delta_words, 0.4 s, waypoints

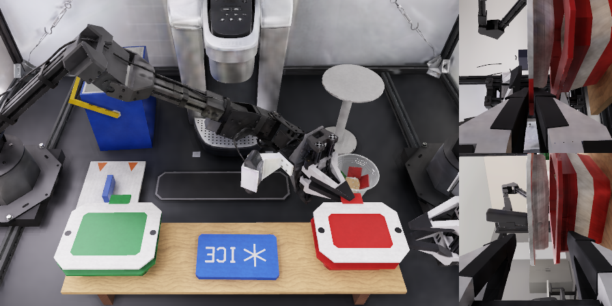R 276 525 311, -100 1 0, 1 100 0, 41. L 190 516 382, 57 0 -82, 0 100 0, 3. Camera 668, -1 74 68, 100 1 0

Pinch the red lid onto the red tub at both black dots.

R left 6 down 1 tipaway 0 open 1 L left 1 down 4 tipaway 0 close 3
